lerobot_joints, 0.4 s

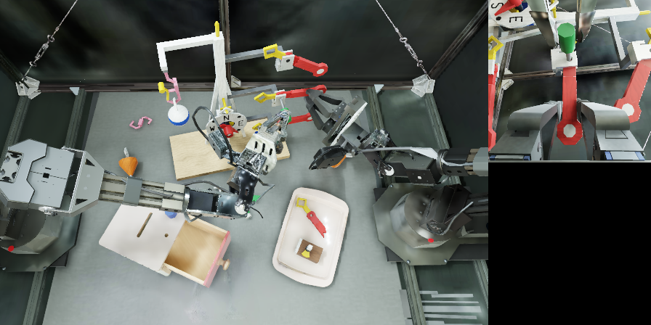R joints -33 -20 70 14 -55 -93, 228 -185 231, 68 73 5, 3 -10 99, 16. L joints -2 35 -11 -80 -69 -24, 173 -127 235, 89 -45 1, 2 2 -100, 15. Camera -196 -27 821, 42 -2 -91, -2 -100 1
{"right_j1.pos": -32.6, "right_j2.pos": -20.2, "right_j3.pos": 70.1, "right_j4.pos": 13.7, "right_j5.pos": -55.2, "right_j6.pos": -92.7, "right_grip.pos": 25, "left_j1.pos": -1.9, "left_j2.pos": 34.9, "left_j3.pos": -11.2, "left_j4.pos": -79.8, "left_j5.pos": -69.1, "left_j6.pos": -23.9, "left_grip.pos": 24}

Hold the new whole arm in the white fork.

{"right_j1.pos": -32.6, "right_j2.pos": -20.2, "right_j3.pos": 70.1, "right_j4.pos": 13.7, "right_j5.pos": -55.2, "right_j6.pos": -92.7, "right_grip.pos": 0, "left_j1.pos": -1.6, "left_j2.pos": 34.4, "left_j3.pos": -11.0, "left_j4.pos": -79.7, "left_j5.pos": -68.8, "left_j6.pos": -23.9, "left_grip.pos": 0}
